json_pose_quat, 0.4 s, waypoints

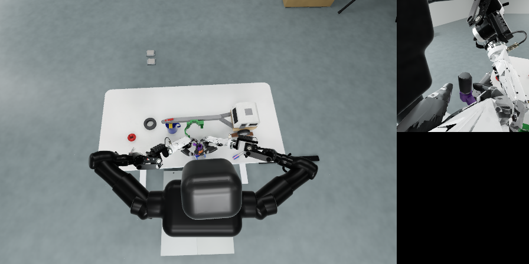R 251 12 253, -53 82 -24, 85 53 -6, 31, tips -17 118 199, -17 166 214, -29 117 165, -49 121 160, -70 124 156. L 290 21 161, -23 -83 -50, 96 -26 0, 51, tips 19 95 206, 20 175 208, 30 114 158, 51 119 153, 72 125 149. Camera 2 26 1207, 35 -1 -94, 0 -100 1
{"right": {"position": [0.251, 0.012, 0.253], "rotation": [0.551, -0.396, -0.680, -0.279], "gripper": 0.031, "thumb": [-0.017, 0.118, 0.199], "index": [-0.017, 0.166, 0.214], "middle": [-0.029, 0.117, 0.165], "ring": [-0.049, 0.121, 0.160], "little": [-0.070, 0.124, 0.156]}, "left": {"position": [0.290, 0.021, 0.161], "rotation": [0.302, 0.688, 0.527, -0.398], "gripper": 0.051, "thumb": [0.019, 0.095, 0.206], "index": [0.020, 0.175, 0.208], "middle": [0.030, 0.114, 0.158], "ring": [0.051, 0.119, 0.153], "little": [0.072, 0.125, 0.149]}}

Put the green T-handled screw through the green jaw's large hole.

{"right": {"position": [0.296, -0.071, 0.189], "rotation": [0.540, -0.588, -0.565, -0.210], "gripper": 0.037, "thumb": [-0.017, 0.119, 0.199]}, "left": {"position": [0.300, 0.081, 0.190], "rotation": [0.328, 0.599, 0.557, -0.473], "gripper": 0.057, "middle": [0.030, 0.114, 0.157]}}
